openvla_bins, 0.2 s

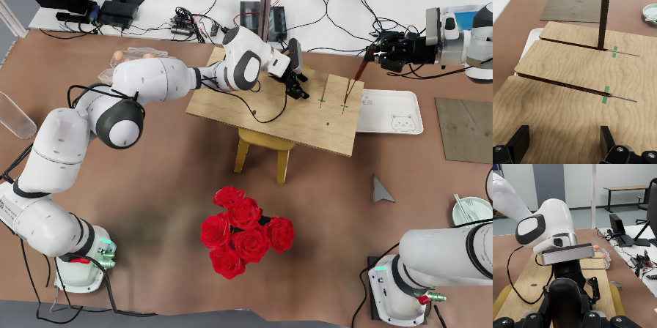R 360 -322 974, -92 -7 39, 25 -86 44, 32. L 209 -269 1183, 73 30 61, -1 90 -44, 71. Camera 1196, 2 -44 -90

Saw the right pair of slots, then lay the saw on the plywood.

130 127 143 122 127 128 0 128 128 128 128 128 128 203
